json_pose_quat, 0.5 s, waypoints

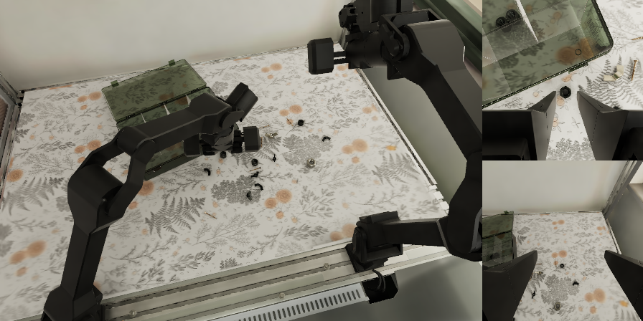R 353 -315 294, 76 -2 -65, -3 -100 -1, 86. L 346 -48 40, 33 -4 -94, -14 -99 0, 26. Camera -119 7 716, 52 -12 -84, -23 -97 0
{"right": {"position": [0.353, -0.315, 0.294], "rotation": [0.001, 0.908, -0.018, 0.418], "gripper": 0.086}, "left": {"position": [0.346, -0.048, 0.040], "rotation": [0.010, 0.983, -0.068, 0.170], "gripper": 0.026}}

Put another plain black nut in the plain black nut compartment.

{"right": {"rotation": [0.001, 0.908, -0.019, 0.419]}, "left": {"position": [0.347, -0.048, 0.015], "rotation": [0.010, 0.983, -0.064, 0.170]}}
